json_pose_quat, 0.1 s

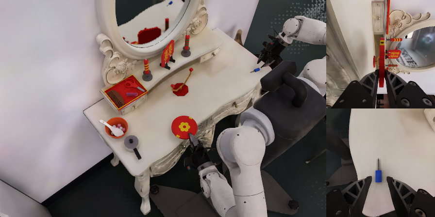R 311 -447 186, 13 48 -87, 97 -25 0, 33. L 234 156 192, 95 -33 0, 0 0 100, 9. Camera -124 614 1357, 41 -33 -85, -63 -77 0
{"right": {"position": [0.311, -0.447, 0.186], "rotation": [0.158, -0.762, -0.593, -0.205], "gripper": 0.033}, "left": {"position": [0.234, 0.156, 0.192], "rotation": [0.577, 0.575, 0.411, 0.410], "gripper": 0.009}}

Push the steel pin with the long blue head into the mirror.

{"right": {"position": [0.312, -0.444, 0.178], "rotation": [0.158, -0.759, -0.599, -0.201], "gripper": 0.034}, "left": {"gripper": 0.000}}
